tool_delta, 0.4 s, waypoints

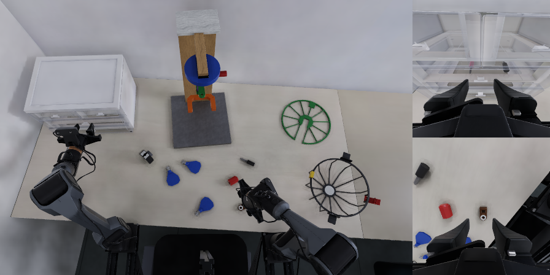R 177 1013 136, -2 100 2, 41 3 -91, 48. L -485 975 436, -5 39 92, 100 -1 6, 52. Camera 1088, 2 93 37, 100 -2 0

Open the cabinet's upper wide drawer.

R502506502496502499499 L500497504500499501500
